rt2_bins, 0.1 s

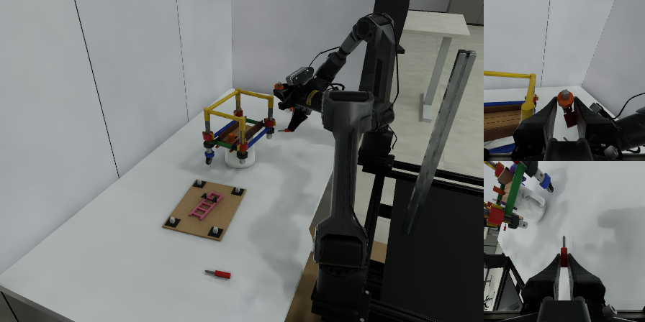R 272 -267 43, 29 67 -68, 32 -74 -60, 11. L 294 -190 206, 88 -46 -10, -43 -87 24, 29. Camera -31 842 643, 34 -77 -55, -91 -41 0

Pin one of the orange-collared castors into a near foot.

0 128 128 128 128 128 128 255 128 128 119 133 131 128 207
